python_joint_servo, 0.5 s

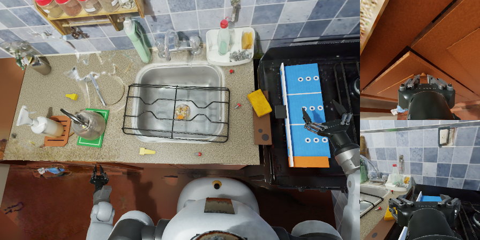R joints -104 59 70 134 41 -32 -22, 422 -345 574, 94 24 -26, 25 -97 1, 102. L joints 125 -63 -55 -90 2 -2 -11, 207 648 213, 73 46 -50, -4 -71 -71, 24. Camera 148 7 1363, 26 16 -95, 3 -99 -16
right.servo_j([-1.823, 1.025, 1.223, 2.336, 0.716, -0.565, -0.377])
right.gripper.move(0.102)
left.servo_j([2.181, -1.094, -0.956, -1.569, 0.033, -0.040, -0.197])
left.gripper.move(0.024)

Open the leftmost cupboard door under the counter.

left.servo_j([2.282, -1.071, -0.986, -1.475, 0.052, -0.268, -0.176])
left.gripper.move(0.000)
